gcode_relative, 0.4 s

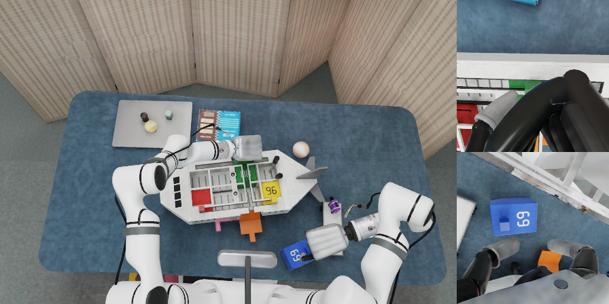R 160 -202 200, -12 23 -97, -42 87 26, 34, tips 3 96 124, -8 127 146, -14 80 85, -30 80 74, -46 82 67. L 471 -2 168, -1 7 -100, 16 -99 -7, 34, tips 8 94 125, 27 124 145, 22 86 74, 40 82 70, 57 84 61. Camera -16 50 1337, 40 0 -92, 3 -100 1

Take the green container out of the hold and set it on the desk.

T1 G91 G1 X0.0 Y0.0 Z0.0 A0.0 B0.0 C0.0 S39.8
T2 G91 G1 X0.7 Y0.2 Z-13.9 A0.0 B0.0 C0.0 S39.6
